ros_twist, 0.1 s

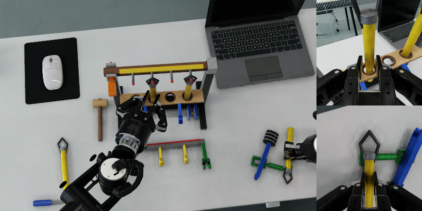R 327 -345 21, 8 26 -96, 27 92 27, 16. L 485 34 171, 83 -40 -39, -44 -90 -1, 26. Camera 93 54 1212, 33 -3 -94, -9 -100 0

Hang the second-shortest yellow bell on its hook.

right_twist: {linear: {x: 0.000, y: 0.000, z: 0.000}, angular: {x: 0.00, y: 0.00, z: 0.00}}
right_gripper: {position: 0.000}
left_twist: {linear: {x: -0.002, y: -0.003, z: -0.001}, angular: {x: 0.00, y: 0.00, z: 0.00}}
left_gripper: {position: 0.030}
